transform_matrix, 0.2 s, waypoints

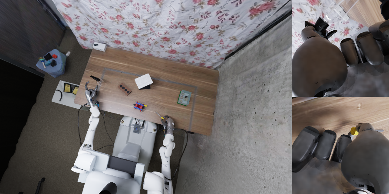R 387 -240 42, 18 55 -82, -78 59 23, 13, tips -24 -159 231, -23 -179 231, 0 -139 141, 17 -145 132, 34 -150 121. L 531 502 132, 96 -20 -20, 19 98 -8, 83, tips -53 123 235, -54 223 233, -8 139 139, 10 147 132, 30 150 125. Camera 310 -83 1305, 19 5 -98, 25 -97 0
right matrix: -0.605 -0.776 0.177 0.387 -0.595 0.589 0.548 -0.240 -0.529 0.226 -0.818 0.042; gripper: 0.013; thumb: -0.024 -0.159 0.231; index: -0.023 -0.179 0.231; middle: 0.000 -0.139 0.141; ring: 0.017 -0.145 0.132; little: 0.034 -0.150 0.121
left matrix: -0.209 0.188 0.960 0.531 -0.042 0.979 -0.201 0.502 -0.977 -0.083 -0.197 0.132; gripper: 0.083; thumb: -0.053 0.123 0.235; index: -0.054 0.223 0.233; middle: -0.008 0.139 0.139; ring: 0.010 0.147 0.132; little: 0.030 0.150 0.125

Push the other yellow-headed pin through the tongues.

right matrix: -0.593 -0.801 -0.078 0.394 -0.639 0.410 0.651 -0.186 -0.490 0.436 -0.755 0.052; gripper: 0.000
left matrix: -0.210 0.189 0.959 0.531 -0.040 0.979 -0.202 0.501 -0.977 -0.081 -0.198 0.132; gripper: 0.086; thumb: -0.053 0.124 0.236; index: -0.054 0.222 0.233
